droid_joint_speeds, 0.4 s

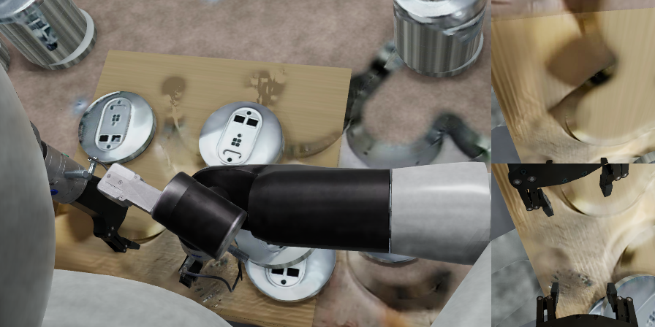R joints 56 25 -93 -113 109 59 -57, 236 43 60, 10 24 -97, 91 -41 -1, 63. L joints -95 55 135 -115 138 -25 24, 275 157 60, -3 -34 -94, 100 -9 0, 62. Camera 31 -196 869, 39 22 -89, 15 -97 -18

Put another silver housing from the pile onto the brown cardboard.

[1.05, 0.75, -0.83, -0.11, -2.06, -0.35, 2.65, 0.00, 0.53, -0.29, -0.69, -0.31, -1.44, -0.82, -1.52, 0.00]
